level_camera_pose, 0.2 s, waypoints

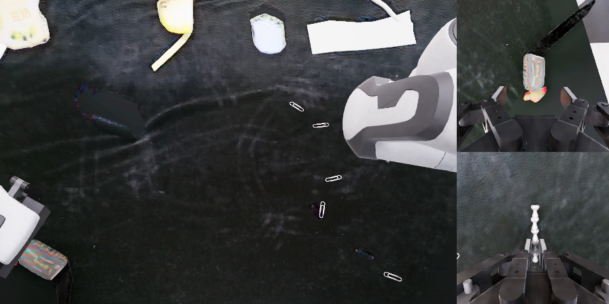R 287 837 365, 0 100 0, 77 0 -64, 10. L -303 753 184, 0 100 0, -46 0 -89, 72. Camera 870, 0 92 39, 100 0 0
R572709341500600500577500436010 L424688296500600500454500411072

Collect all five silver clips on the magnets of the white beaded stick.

R568702341501600500577499436000 L424688296500600499454500411072
